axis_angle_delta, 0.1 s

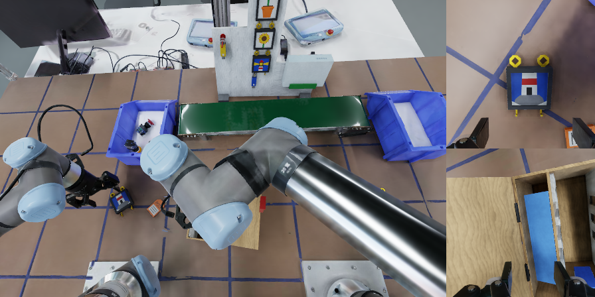R 291 10 219, -5 -25 -97, 27 93 -25, 48. L 332 427 103, -14 -10 -99, 57 -82 0, 87. Camera 183 -26 814, 41 5 -91, -1 -100 -6

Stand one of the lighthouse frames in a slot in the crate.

right position: 2.9 0.0 4.7; rotation: 0.17 -0.17 -0.97 23.7; gripper: 4.3
left position: 0.0 0.0 0.0; rotation: 0.08 0.80 0.60 0.1; gripper: 8.7
